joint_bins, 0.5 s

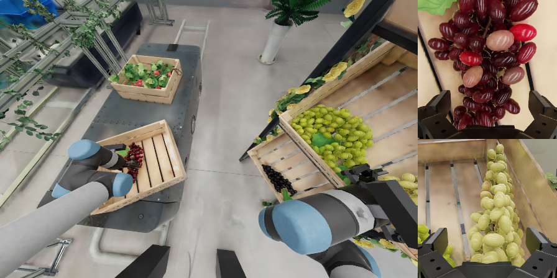R joints -201 -73 122 -217 -141 12, 496 -505 467, 28 -95 -13, -96 -28 -4, 85. L joints -180 -58 112 -143 -89 -13, 549 389 86, -2 2 -100, 23 -97 -2, 85. Camera 449 -77 763, 43 4 -90, 10 -100 0

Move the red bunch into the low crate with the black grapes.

128 128 128 128 128 128 254 128 138 129 118 128 128 255
